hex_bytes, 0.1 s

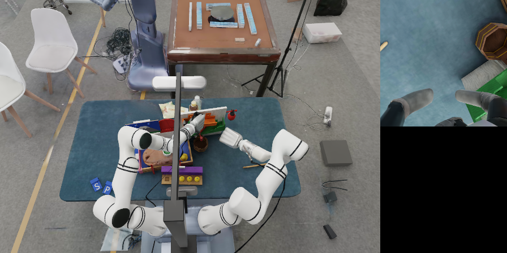R 201 1078 557, 3 97 25, -86 -11 50, 26, tips 2 97 122, -13 120 150, -15 79 83, -30 81 74, -49 81 77. L -10 1033 669, -48 72 50, 85 26 45, 41, tips 6 89 127, 26 126 147, 27 71 84, 38 80 72, 51 86 60. Camera 1290, 0 85 52, 100 0 0

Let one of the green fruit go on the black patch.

800800800800800800BFE80080080080080080080080080080080080080080080080E7EB79C7F67FB80B86F800800800800800800800800800800800800800800800
